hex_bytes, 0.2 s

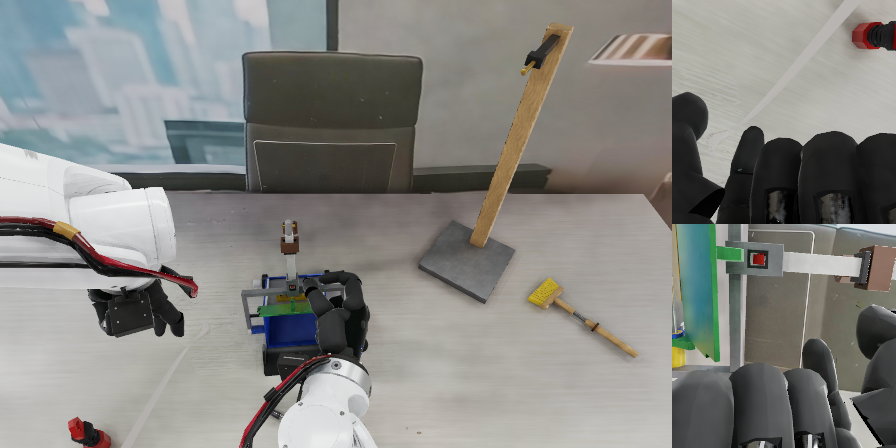R -26 507 362, -55 -29 78, -54 -59 -60, 24, tips -18 -131 192, -8 -161 192, -19 -117 104, -8 -115 99, 5 -116 88. L -243 540 295, 45 87 -19, -83 49 28, 29, tips -20 136 200, -14 168 193, -13 122 113, 1 121 103, 13 122 90. Camera 695, 0 73 69, 100 0 0

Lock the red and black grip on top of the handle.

800800800800800800BAD8008008008008008008008008008008008008008008008C488784F6E39148F2A77800800800800800800800800800800800800800800800
